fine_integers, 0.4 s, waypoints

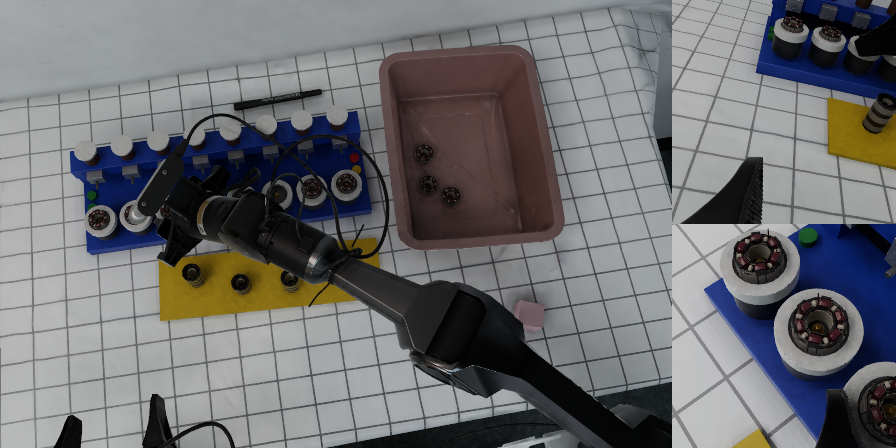R 436 202 75, 44 54 -72, 77 -64 0, 38. L 172 288 144, 93 -8 -37, 0 -98 21, 100. Camera 99 40 953, 29 -6 -95, -21 -98 0
43629,20234,7545,-23940,-11270,-9655,3806,17186,28792,14431,24620,1775,16525,9976

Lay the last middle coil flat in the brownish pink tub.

43929,20087,7751,-23998,-11261,-9819,3884,17188,28787,14441,24615,1775,16526,9980
